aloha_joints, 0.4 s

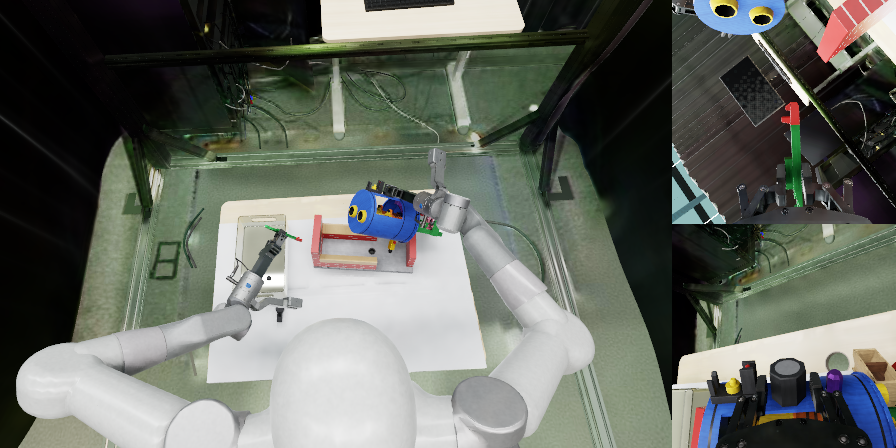R joints 49 46 -56 -80 112 29 -26, 619 -179 210, 66 38 -65, 0 -86 -51, 40. L joints -78 62 127 -114 42 44 15, 479 150 248, 89 -44 -14, 14 55 -82, 14. Camera 30 4 1229, 43 -1 -90, -6 -100 -2
[-1.364, 1.073, 2.214, -1.997, 0.732, 0.763, 0.258, 0.20, 0.862, 0.798, -0.978, -1.404, 1.949, 0.508, -0.446, 0.57]

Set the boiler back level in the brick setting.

[-1.364, 1.073, 2.214, -1.997, 0.732, 0.763, 0.258, 0.00, 0.870, 0.763, -0.990, -1.358, 1.925, 0.506, -0.427, 0.58]
